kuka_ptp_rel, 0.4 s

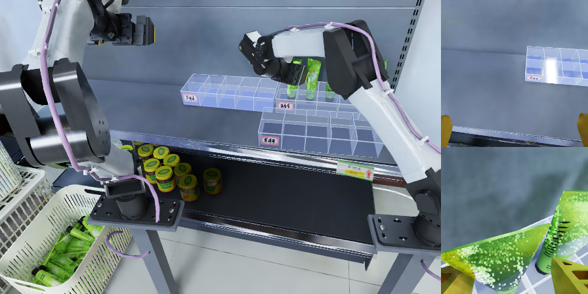R joints 41 147 129 -50 58 61, 509 -53 549, 71 -51 -49, -56 -83 4, 54. L joints 18 53 66 -47 15 11, 278 356 763, 84 0 -54, 0 -100 -1, 93. Camera -416 1 1016, 75 17 -64, 16 -98 -8

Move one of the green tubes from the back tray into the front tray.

R: PTP_REL {A1 -0.13, A2 -0.51, A3 -1.59, A4 1.92, A5 0.15, A6 -0.99}
R: GRIP(53.3)
